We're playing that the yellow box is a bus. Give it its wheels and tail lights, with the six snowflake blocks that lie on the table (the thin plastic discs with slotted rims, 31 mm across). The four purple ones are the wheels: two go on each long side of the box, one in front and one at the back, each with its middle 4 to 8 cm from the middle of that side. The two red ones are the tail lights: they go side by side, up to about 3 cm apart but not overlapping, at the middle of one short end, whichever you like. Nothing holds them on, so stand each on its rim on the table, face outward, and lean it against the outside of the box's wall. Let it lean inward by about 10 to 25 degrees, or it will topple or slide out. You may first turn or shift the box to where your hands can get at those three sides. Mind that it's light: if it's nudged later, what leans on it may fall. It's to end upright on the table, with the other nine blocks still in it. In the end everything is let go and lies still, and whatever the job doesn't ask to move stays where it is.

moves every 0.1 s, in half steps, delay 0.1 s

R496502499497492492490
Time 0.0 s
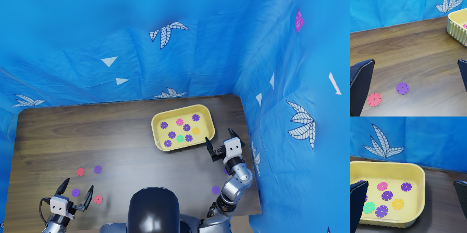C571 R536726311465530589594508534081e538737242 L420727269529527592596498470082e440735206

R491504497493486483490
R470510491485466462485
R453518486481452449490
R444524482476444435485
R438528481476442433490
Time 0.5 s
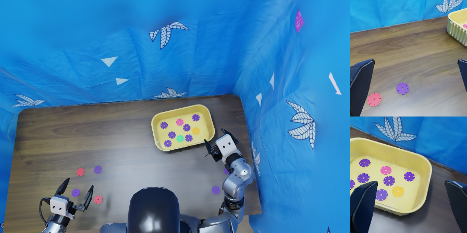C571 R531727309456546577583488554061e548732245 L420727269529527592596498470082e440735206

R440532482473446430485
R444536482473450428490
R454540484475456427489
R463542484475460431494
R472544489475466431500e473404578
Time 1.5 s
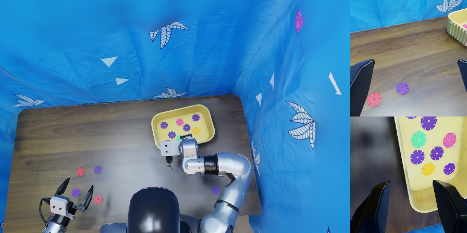C571 R509740303496596528495472596040e545696276 L420727269529527592596498470082e440735206

R503538506487488460500e440480517
R501526508493494475500e455482510
R504510509498502490500
R499500508
R496490513
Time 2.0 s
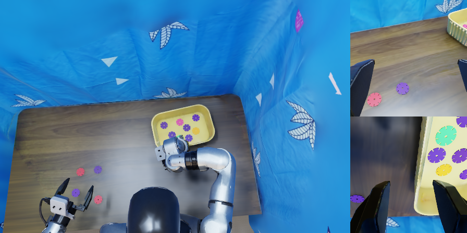C571 R509750301524596516476490597040e532693280 L420727269529527592596498470082e440735206

R492488514505502503500
R492486514505502503500
R492486514505502503500
R494490509
R495492505
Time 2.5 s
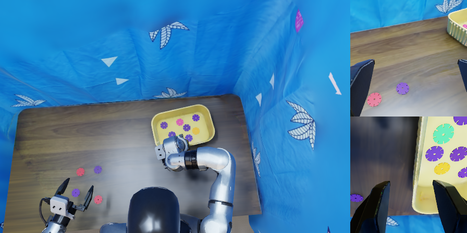C571 R509749302525595517477489597040e532692280 L420727269529527592596498470082e440735206

R496496503
hold
hold
hold
R503512504502500500486
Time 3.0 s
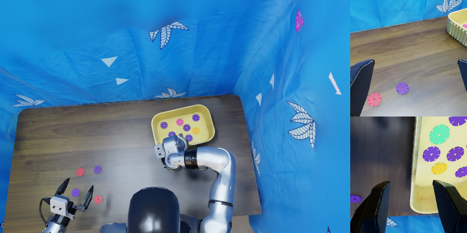C571 R508748303524596517478488597040e532692280 L420727269529527592596498470082e440735206

R505524507502500502486
R510540512502500502491
R511546516
R509544519
R507538517
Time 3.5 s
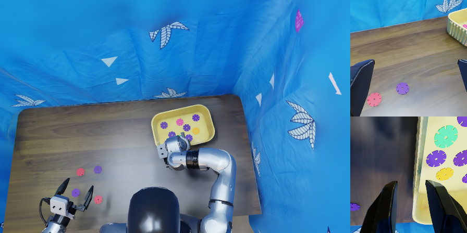C571 R510755304523596516479488597025e533697279 L420727269529527592596498470082e440735206

R504526511
R503518508
R499508504504498499474
R499504504502498500474
R498502502502498500487
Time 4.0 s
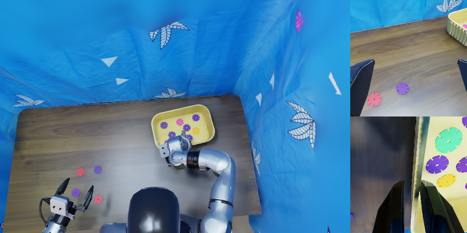C571 R511760306523596518479487597009e533700278 L420727269529527592596498470082e440735206

R500502500500498500495
R500502498500498500495
R500502498500498500495
R500502498500494500495
R498502498500490500495
R493502497500476500495
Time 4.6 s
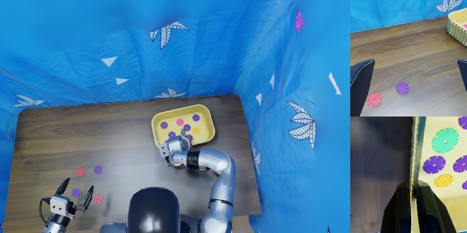C571 R511760306523595519478486597004e534700278 L420727269529527592596498470082e440735206

R489502496500466498495
R485502497498454498495
R479500498498446498495
R476500500498442498495
R471502499498440498495
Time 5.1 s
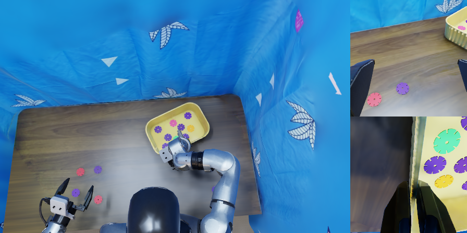C571 R509760307517595525453486587004e537698278 L420727269529527592596498470082e440735206

R472502503500442498495
R472502505500442498495
R470502505498444498495
R471502509498446498495
R472504511498448498495
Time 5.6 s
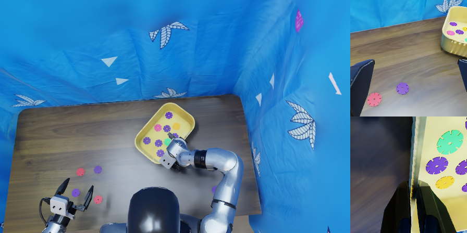C571 R503760308506595529421486560005e538695278 L420727269529527592596498470082e440735206

R472504511500450498495
R470504512500452498495
R467502510498452498495
R465504510498452498495
R465504510498452498495
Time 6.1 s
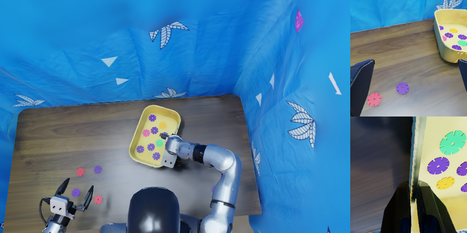C571 R496760312495595530405486528004e536693279 L420727269529527592596498470082e440735206

R470504512498456498495
R471504509497460496495
R477502510497468496495
R481504506497474496495
R491504504498484498495
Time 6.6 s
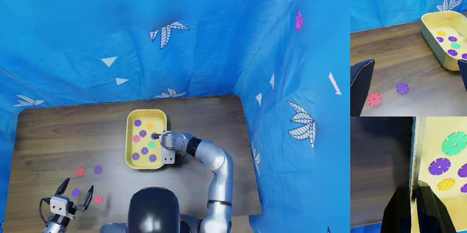C571 R488760314486595527401486498004e530692280 L420727269529527592596498470082e440735206

R494504501500488498495
R498502498500494498495
R500502498
R502502498500498498526
R502502498500498498526
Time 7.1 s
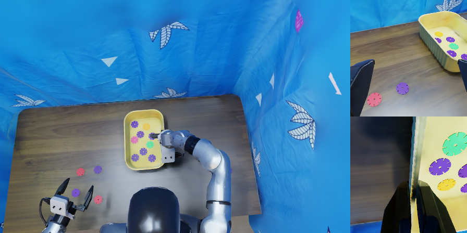C571 R487760315485595526401486492007e528692280 L420727269529527592596498470082e440735206

R500500500500500498519
hold
hold
R501498504
hold
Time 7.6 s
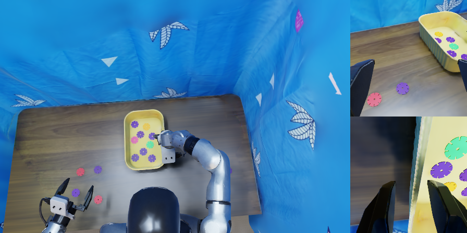C571 R487760314486596526401488491029e527693280 L420727269529527592596498470082e440735206

hold
hold
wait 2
R502494498
R501486496
R502470489
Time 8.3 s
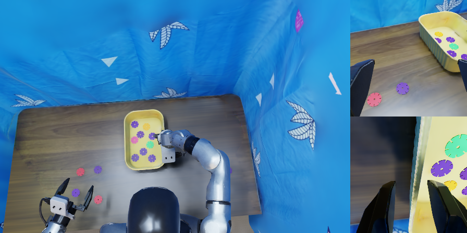C571 R487760314486596526401488491029e528692280 L420727269529527592596498470082e440735206

R506456489
R515442481498514511500
R520434474495524519500
R549450469494550525500
R566472460491566530500
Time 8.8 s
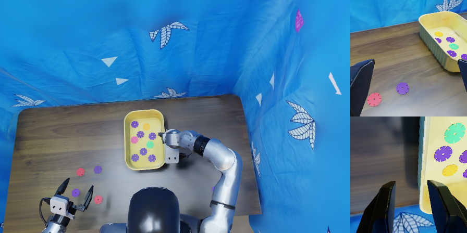C571 R493749312485595527401483503029e537686278 L420727269529527592596498470082e440735206

R589496453490580524507
R602504455491584516507
R611516452492586501507e568516449
R621522448493588493500e557520453
R622526443495584483505
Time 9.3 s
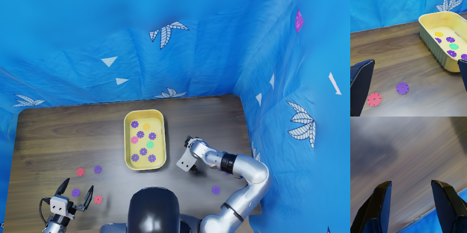C571 R517750303493596528424477561037e556686268 L420727269529527592596498470082e440735206

R624526443496582476500
R618536434492576469500
R619544426490574465500
R596544436490558467500
R578542445491546471500
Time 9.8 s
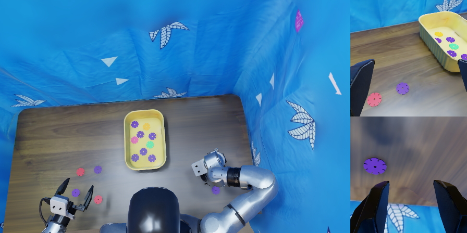C571 R543757290527595517468492595041e561690264 L420727269529527592596498470082e440735206

R549534465494530479500
R532528476495522485500
R514518487497510492500
R510510490499504496500
R505504493
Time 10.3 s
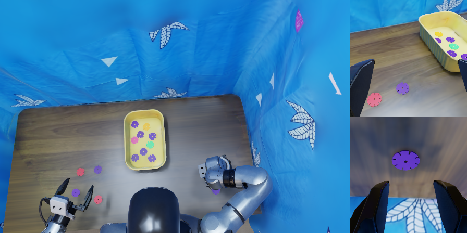C571 R551763284540591507487499599041e559696266 L420727269529527592596498470082e440735206

R503504493
R503504493
R501504494
R501502496
hold
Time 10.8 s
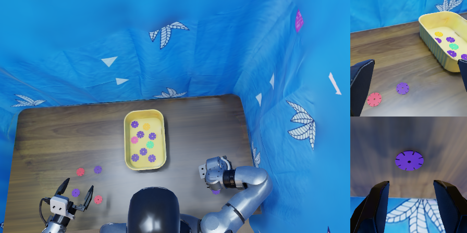C571 R551764283541591506487499599041e559696265 L420727269529527592596498470082e440735206

hold
hold
hold
R500510500
R502520500
R500530500
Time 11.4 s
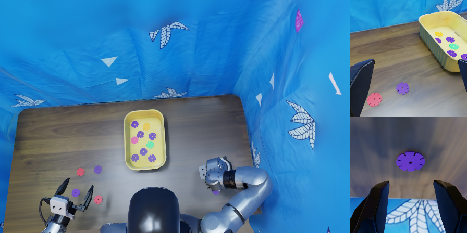C571 R552765283541591506486499599041e559697265 L420727269529527592596498470082e440735206

R498532502
R497528505
R497524507
R497516507
R497510507
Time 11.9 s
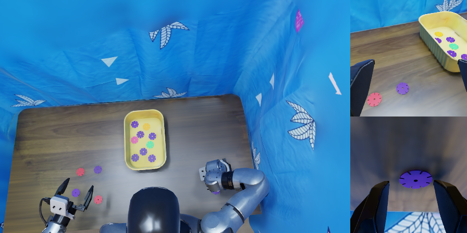C571 R552771282541591506486500599041e559702265 L420727269529527592596498470082e440735206

R497504505
R495502505
R494502503
R494504503
R494504503
R494504503
R492504503
R492502503
R492504503500500502495
R492504503500500502495
R492504503500498502492
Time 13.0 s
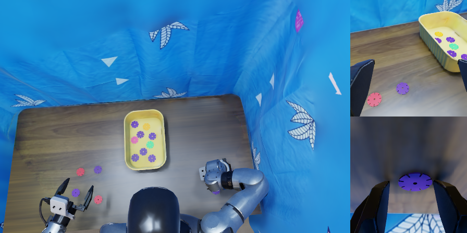C571 R552772282542591506488499599039e558702265 L420727269529527592596498470082e440735206

R494502503500498502492
R494502501500498502492
R494502503500498502492
R494502503500498502492
R494502503500498502492
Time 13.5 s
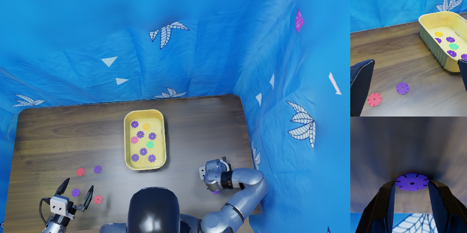C571 R552772283542591506488499599030e558703265 L420727269529527592596498470082e440735206

R494502501500498502495
R494502503500498502495
R498486502500498502506
R500468500
R466446502490496524500
